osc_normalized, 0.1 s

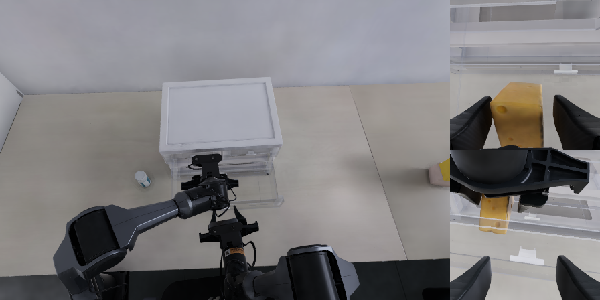R 182 -55 109, 89 11 -43, 14 -99 3, 55. L 283 -8 107, 47 13 -87, 6 -99 -11, 51. Camera -4 -49 888, 45 -2 -89, -4 -100 0

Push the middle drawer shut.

[0.056, 0.002, 0.004, 0.007, 0.002, -0.001, -0.13, -0.008, -0.002, 0.133, -0.043, 0.005, -0.048, -0.05]
